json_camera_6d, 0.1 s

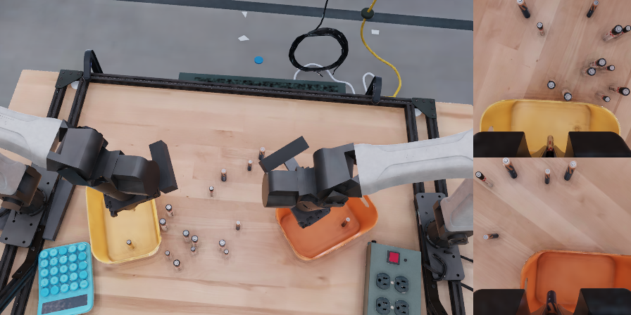R 139 124 885, -13 17 98, 84 -50 20, 11. L -221 97 889, 26 32 91, 28 88 -39, 7. Camera 967, 2 -44 -90
{"right": {"position": [0.139, 0.124, 0.885], "rotation": [-0.522, -0.849, 0.083, 0.843, -0.499, 0.200], "gripper": 0.011}, "left": {"position": [-0.221, 0.097, 0.889], "rotation": [0.923, -0.359, -0.141, 0.283, 0.878, -0.387], "gripper": 0.007}}

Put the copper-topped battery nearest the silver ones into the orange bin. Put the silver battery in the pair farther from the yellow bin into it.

{"right": {"position": [0.151, 0.144, 0.892], "rotation": [-0.454, -0.889, 0.060, 0.875, -0.432, 0.218], "gripper": 0.000}, "left": {"position": [-0.239, 0.079, 0.913], "rotation": [0.921, -0.346, -0.177, 0.249, 0.874, -0.417], "gripper": 0.000}}
